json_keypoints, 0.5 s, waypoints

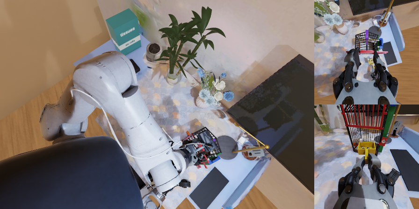R 329 -85 98, 92 38 -7, 38 -93 1, 8. L 420 -26 345, 74 4 -67, 5 -100 0, 36. Camera 230 -11 1020, 15 33 -93, 91 -41 0
{"right": {"points": [217.8, -130.8, 106.3, 323.3, -72.5, 97.9, 333.9, -98.5, 98.0]}, "left": {"points": [330.8, -30.3, 425.5, 420.9, -54.0, 344.8, 418.2, 2.0, 344.8]}}

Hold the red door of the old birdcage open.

{"right": {"points": [239.3, -108.6, 108.3, 350.1, -62.1, 99.8, 356.2, -81.1, 99.8]}, "left": {"points": [330.4, -30.6, 426.3, 420.5, -50.1, 346.0, 418.3, -2.8, 346.0]}}
